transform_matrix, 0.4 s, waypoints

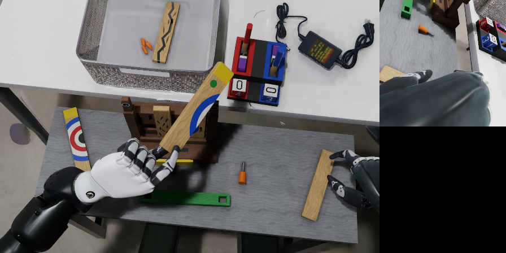R 404 -224 35, 33 75 -57, 87 -1 49, 33, tips -29 84 168, -31 139 177, -32 98 117, -51 101 113, -69 103 108. L 363 91 226, 73 -68 4, -47 -46 76, 11, tips -12 103 166, -14 137 176, 0 104 118, 20 108 119, 38 109 119. Camera 150 50 875, 36 3 -93, 8 -100 0
right matrix: -0.359 0.872 0.333 0.404 0.664 -0.012 0.747 -0.224 0.655 0.490 -0.575 0.035; gripper: 0.033; thumb: -0.029 0.084 0.168; index: -0.031 0.139 0.177; middle: -0.032 0.098 0.117; ring: -0.051 0.101 0.113; little: -0.069 0.103 0.108
left matrix: 0.495 -0.466 0.733 0.363 0.577 -0.455 -0.678 0.091 0.650 0.759 0.043 0.226; gripper: 0.011; thumb: -0.012 0.103 0.166; index: -0.014 0.137 0.176; middle: 0.000 0.104 0.118; ring: 0.020 0.108 0.119; little: 0.038 0.109 0.119

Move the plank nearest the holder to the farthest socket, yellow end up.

right matrix: -0.442 0.886 -0.143 0.370 0.363 0.322 0.874 -0.168 0.820 0.335 -0.464 0.105; gripper: 0.040; index: -0.031 0.138 0.177
left matrix: 0.183 -0.761 0.623 0.314 0.353 -0.540 -0.764 0.064 0.918 0.360 0.170 0.233; gripper: 0.000; index: -0.014 0.136 0.176
